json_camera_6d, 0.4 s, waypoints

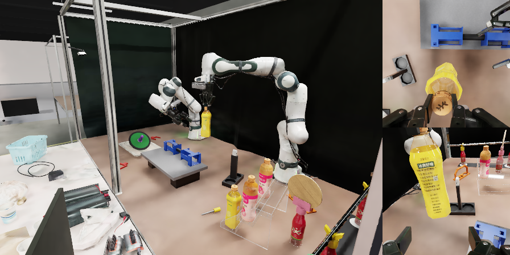R -19 -27 1543, 81 57 -17, -45 40 -80, 82. L 106 -136 1468, -2 95 30, -62 -25 74, 30. Camera 755, 0 -96 -28
{"right": {"position": [-0.019, -0.027, 1.543], "rotation": [0.385, -0.722, -0.574, -0.450, 0.396, -0.800], "gripper": 0.082}, "left": {"position": [0.106, -0.136, 1.468], "rotation": [-0.783, 0.173, -0.597, -0.622, -0.250, 0.743], "gripper": 0.030}}

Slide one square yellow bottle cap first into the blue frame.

{"right": {"position": [-0.012, -0.015, 1.539], "rotation": [0.109, -0.924, -0.367, -0.414, 0.294, -0.862], "gripper": 0.083}, "left": {"position": [0.090, -0.128, 1.463], "rotation": [-0.804, 0.174, -0.568, -0.594, -0.236, 0.769], "gripper": 0.000}}
